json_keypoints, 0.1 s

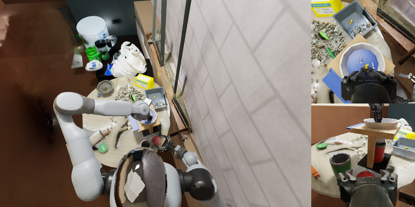R 295 -61 74, 57 67 -47, 76 -65 0, 85. L 419 7 180, 20 -11 -97, -46 -89 0, 8. Camera -13 -34 1281, 45 -1 -89, -2 -100 1
{"right": {"points": [226.2, -141.8, 130.1, 254.6, -26.9, 74.0, 334.8, -95.1, 73.7]}, "left": {"points": [395.0, 20.5, 297.2, 413.0, -5.1, 180.5, 426.0, 19.8, 180.4]}}

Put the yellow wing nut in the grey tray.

{"right": {"points": [226.3, -141.7, 130.3, 254.4, -26.6, 73.9, 335.1, -95.2, 73.7]}, "left": {"points": [393.5, 23.0, 312.8, 413.1, 1.5, 195.9, 422.3, 19.3, 195.9]}}
